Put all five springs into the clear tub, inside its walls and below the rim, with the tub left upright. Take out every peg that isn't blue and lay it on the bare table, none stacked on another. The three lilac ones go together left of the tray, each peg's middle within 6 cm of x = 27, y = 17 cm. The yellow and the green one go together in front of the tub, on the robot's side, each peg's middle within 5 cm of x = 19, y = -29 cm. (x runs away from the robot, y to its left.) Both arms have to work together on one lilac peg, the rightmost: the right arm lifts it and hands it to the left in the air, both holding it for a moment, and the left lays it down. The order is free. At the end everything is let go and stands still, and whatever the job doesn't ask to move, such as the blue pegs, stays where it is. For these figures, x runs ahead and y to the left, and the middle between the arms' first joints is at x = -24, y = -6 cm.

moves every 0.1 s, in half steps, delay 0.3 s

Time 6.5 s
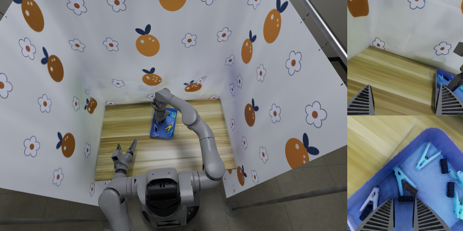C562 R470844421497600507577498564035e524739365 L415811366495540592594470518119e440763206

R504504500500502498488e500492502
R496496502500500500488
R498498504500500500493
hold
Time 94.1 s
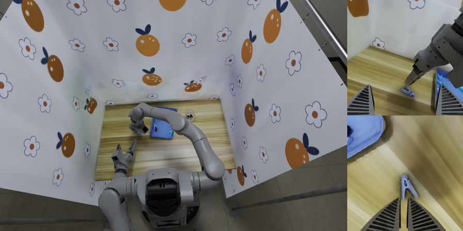C562 R421841402479596518440501420012e507740358 L415811366495540592594470518119e440763206

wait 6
R502488496500500500506
R504476494500500500506
R515458493498506500500
R527446494496510500500
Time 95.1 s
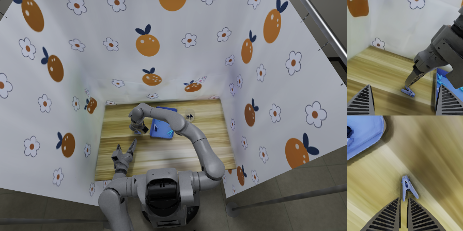C562 R421842402479596518440502420013e507740358 L415811366495540592594470518119e440763206

R540460497490520499500
R550480502488530499500e537506515
R554490505488534497500e537514513
R554500499486534497500
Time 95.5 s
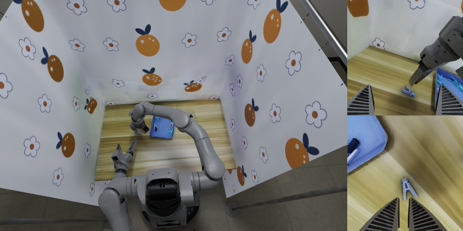C562 R425835400481597516436500423017e512737361 L415811366495540592594470518119e440763206

R550498500486534497500
R550496500488534497500
R552496500488536497500
R554498501488536495500
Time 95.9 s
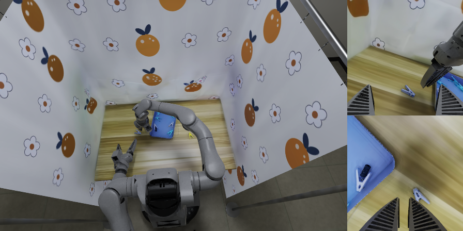C562 R436833400487598511421496439017e519738364 L415811366495540592594470518119e440763206

R556498503490536495500
R554498501490534495500e537472511
R556504501491534493500e533466511
R543496512495532494500
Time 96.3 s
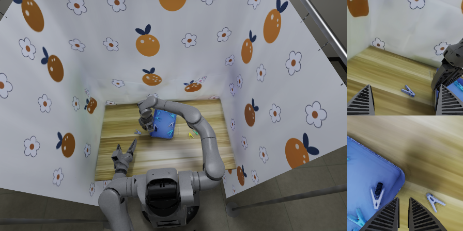C562 R446833400492599506408495461017e526738366 L415811366495540592594470518119e440763206

R527498508496520496500
R516512503498512498500
R512520499498508500500e502480502
R510524497498506500500e500476502
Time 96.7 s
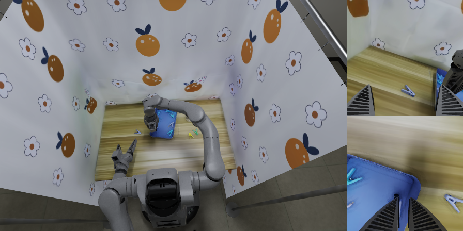C562 R455834400497600501402497481017e531734367 L415811366495540592594470518119e440763206

R500506504
R498506502500504500500
R500508500
R502510500498504500500e494488499
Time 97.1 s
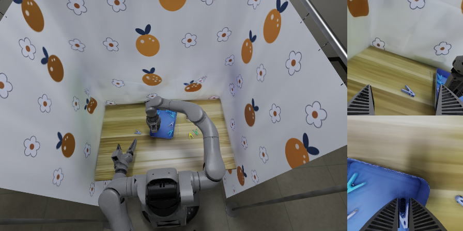C562 R458839399498600500401498486017e532732368 L415811366495540592594470518119e440763206

R502510498e494484499
R496500504502504500500
R498502500
hold
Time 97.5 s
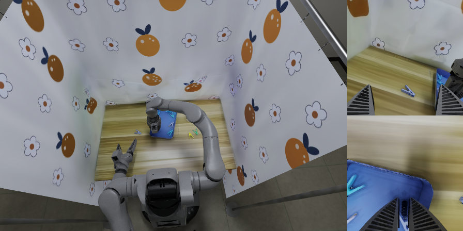C562 R459841399499600499401499488017e531732367 L415811366495540592594470518119e440763206

hold
hold
hold
hold
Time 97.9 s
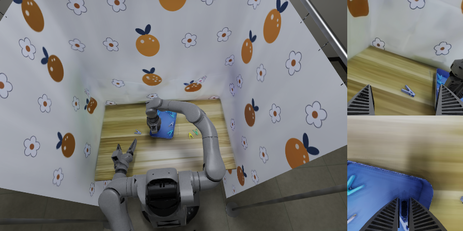C562 R459842399499600500401499489017e531731367 L415811366495540592594470518119e440763206

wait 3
R500504500
R500508500
R500510500
R500512500
R500514500
R502516500
R502514500e492498499
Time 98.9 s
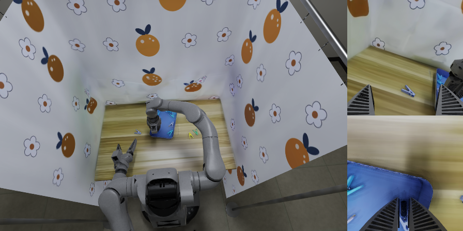C562 R459842400498600500401498490017e531731367 L415811366495540592594470518119e440763206

R502512502e490496499
R496504502
R496502500
hold
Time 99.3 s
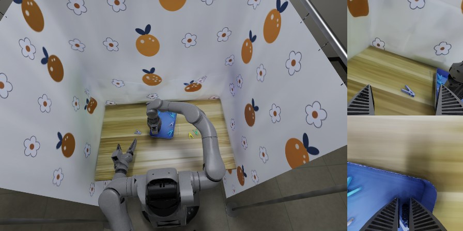C562 R459845400499600500401499490017e531732367 L415811366495540592594470518119e440763206

hold
R500502498498500500491
R500502498498500500491
R500502498
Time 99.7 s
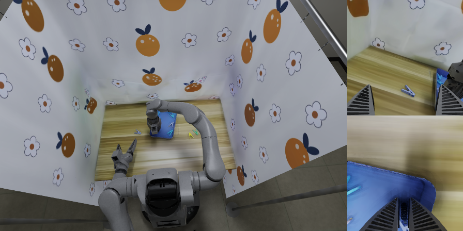C562 R459846400499600500401499490017e530732367 L415811366495540592594470518119e440763206

R500502496
R500502496
hold
R500498498
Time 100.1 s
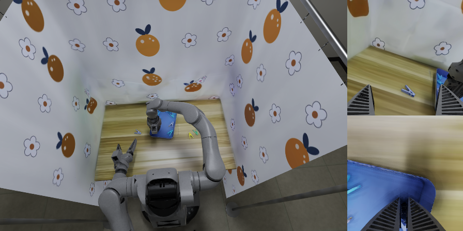C562 R459845400499600500401499490011e530732367 L415811366495540592594470518119e440763206

R500494498
R500484498
R500476498
R498464502
R499458506
R499450508
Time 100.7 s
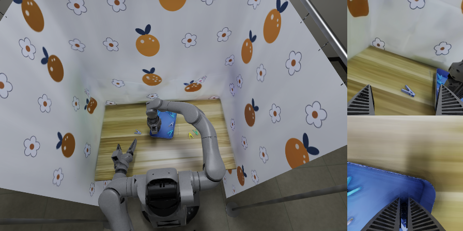C562 R459844399499600499401499490011e530731367 L415811366495540592594470518119e440763206

R499444506e506454501
R498460504e502464500
R499482508
R498496504
